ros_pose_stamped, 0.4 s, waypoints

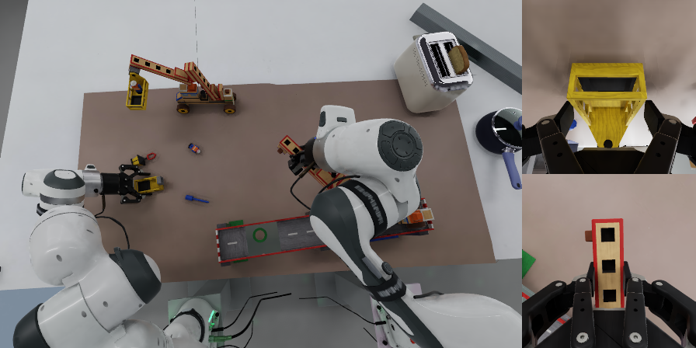R 521 24 310, 28 24 -93, 66 -75 1, 32. L 518 551 20, 9 -70 -71, 99 13 0, 78. Camera 324 140 934, 23 -2 -97, -5 -100 1
right_pose: {position: {x: 0.5214, y: 0.0236, z: 0.3102}, orientation: {x: -0.919, y: -0.348, z: -0.174, w: 0.062}}
right_gripper: {position: 0.0321}
left_pose: {position: {x: 0.5178, y: 0.5508, z: 0.0196}, orientation: {x: 0.610, y: 0.696, z: -0.252, w: 0.284}}
left_gripper: {position: 0.0775}

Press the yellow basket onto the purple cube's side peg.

right_pose: {position: {x: 0.5214, y: 0.0236, z: 0.3107}, orientation: {x: -0.920, y: -0.347, z: -0.173, w: 0.064}}
right_gripper: {position: 0.0000}
left_pose: {position: {x: 0.5170, y: 0.5493, z: 0.0243}, orientation: {x: 0.606, y: 0.696, z: -0.252, w: 0.289}}
left_gripper: {position: 0.0780}
